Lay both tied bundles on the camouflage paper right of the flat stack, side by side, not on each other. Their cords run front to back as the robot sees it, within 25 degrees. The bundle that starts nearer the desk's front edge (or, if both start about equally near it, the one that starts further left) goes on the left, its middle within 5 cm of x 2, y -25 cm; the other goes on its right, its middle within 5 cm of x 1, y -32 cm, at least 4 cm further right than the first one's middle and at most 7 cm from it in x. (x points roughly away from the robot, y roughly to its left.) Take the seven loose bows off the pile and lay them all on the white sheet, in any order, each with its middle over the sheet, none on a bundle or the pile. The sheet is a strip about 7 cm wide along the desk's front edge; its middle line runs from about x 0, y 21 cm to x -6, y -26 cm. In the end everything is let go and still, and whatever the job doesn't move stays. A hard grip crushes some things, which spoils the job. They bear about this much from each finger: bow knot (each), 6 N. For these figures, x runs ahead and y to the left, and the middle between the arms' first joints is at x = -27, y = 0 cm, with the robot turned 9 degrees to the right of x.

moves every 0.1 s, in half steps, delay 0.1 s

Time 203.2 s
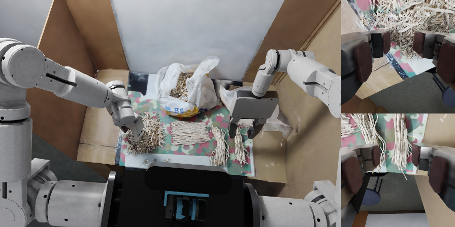C568 R581785340503597476600496493070e589620308 L457800347499600500579500438043e423619325

L500500500500500500508
hold
hold
L500500500500500500508
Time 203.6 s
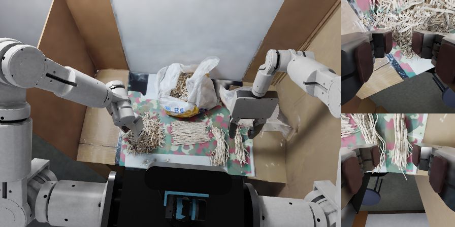C568 R581785340503597476600496493069e589620308 L457800347499600500579500438053e423619325

hold
L500504500
L500506500
L500514498
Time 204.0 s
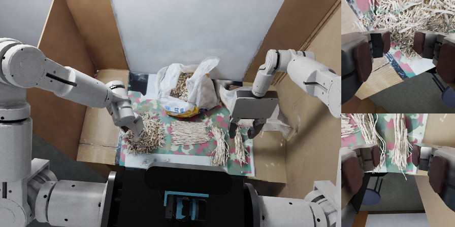C568 R581785340503597476600496493070e589620308 L457800347500600500579500438044e425619325

L500520496500500500507e530508497
L499526494e536510497
L500526496
L500520498500500502508
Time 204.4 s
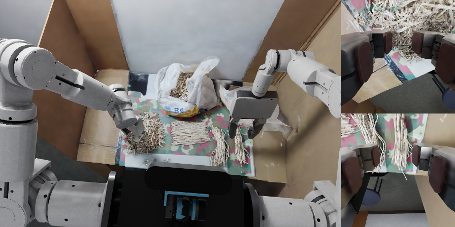C568 R581785340503597476600496493069e589620308 L457805346500600500578500438053e429621325

L500512500
L502504502
L502502502
L502500502500500500495
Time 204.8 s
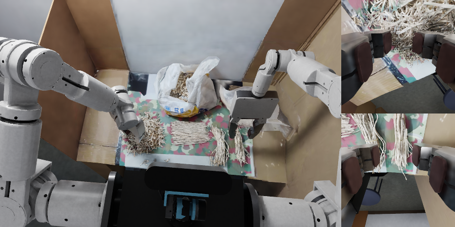C568 R581785340503597476600496493070e589620308 L458806346499600500579500438051e431622326

L500500500500500500495
L500500500500500500496
L500500500500500500495
L500500500500500500511
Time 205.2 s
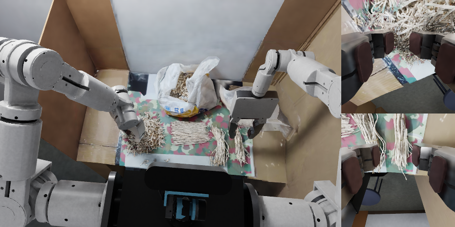C568 R581785340503597476600496493070e589620308 L457807346499600500579501438034e431622326

hold
L500500500500500500512
hold
hold
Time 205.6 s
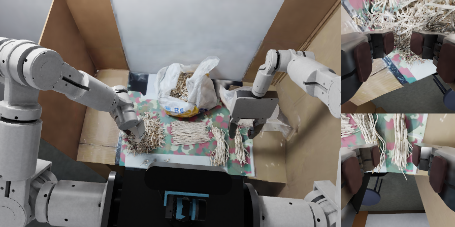C568 R581785340503597476600496493070e589620308 L457807346499600500579501438033e431622326

L500500500500500500509
hold
hold
L500500500500500500505
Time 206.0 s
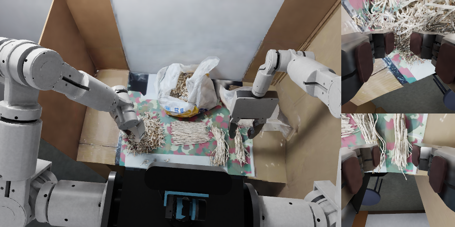C568 R581785340503597476600496493070e589620308 L457807346499600500579501438035e431622326

hold
hold
hold
hold
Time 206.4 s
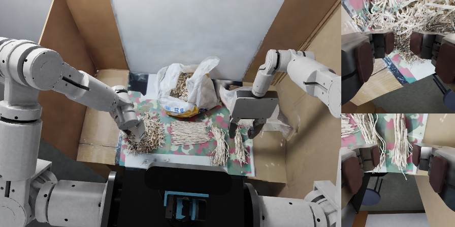C568 R581785340503597476600496493069e589620308 L457807346499600500579501438035e431622326

hold
hold
hold
hold
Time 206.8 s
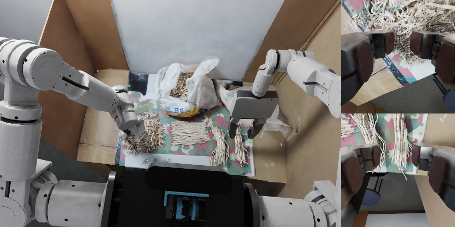C568 R581785340503597476600496493070e589620308 L457807346499600500579501438035e431622326

hold
hold
hold
hold
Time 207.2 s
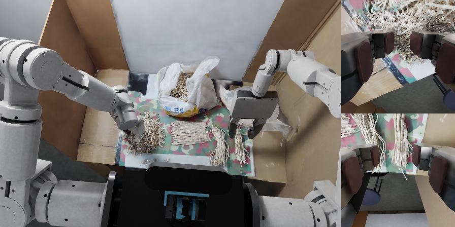C568 R581785340503597476600496493069e589620308 L457807346499600500579501438035e431622326

hold
hold
hold
hold
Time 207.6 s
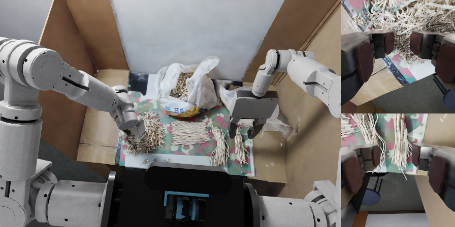C568 R581785340503597476600496493070e589620308 L457807346499600500579501438035e431622326

hold
hold
hold
hold
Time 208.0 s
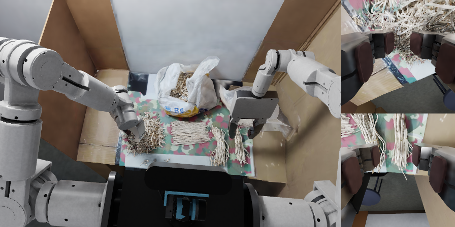C568 R581785340503597476600496493069e589620308 L457807346499600500579501438035e431622326

hold
hold
hold
hold
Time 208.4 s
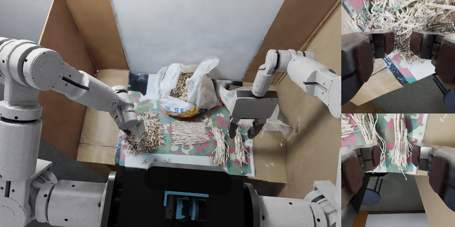C568 R581785340503597476600496493070e589620308 L457807346499600500579501438035e431622326

hold
hold
hold
hold
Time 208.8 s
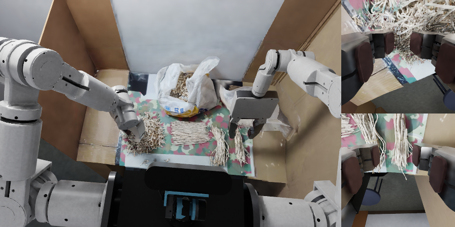C568 R581785340503597476600496493069e589620308 L457807346499600500579501438035e431622326

hold
hold
hold
hold
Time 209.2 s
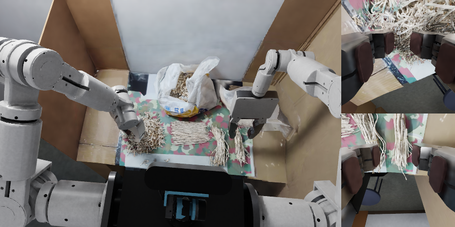C568 R581785340503597476600496493070e589620308 L457807346499600500579501438035e431622326

hold
hold
hold
hold
